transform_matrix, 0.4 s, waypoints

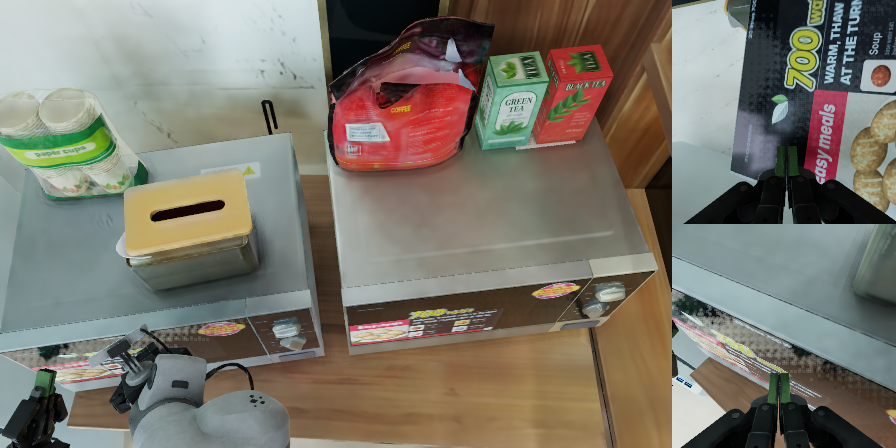R 249 584 247, 26 73 -63, 94 -33 -1, 0. L 135 722 206, 85 29 45, 42 16 -89, 0. Camera 236 157 1122, 37 31 -88, 55 -83 -6
right matrix: 0.215 0.942 0.256 0.249 0.593 -0.334 0.733 0.584 0.776 -0.006 -0.631 0.247; gripper: 0.000
left matrix: 0.329 0.419 0.846 0.135 -0.944 0.158 0.289 0.722 -0.013 -0.894 0.448 0.206; gripper: 0.000

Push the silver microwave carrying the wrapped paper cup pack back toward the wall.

right matrix: 0.207 0.926 0.317 0.293 0.582 -0.377 0.720 0.597 0.786 0.036 -0.617 0.248
left matrix: 0.328 0.409 0.851 0.168 -0.945 0.150 0.292 0.739 -0.009 -0.900 0.436 0.207
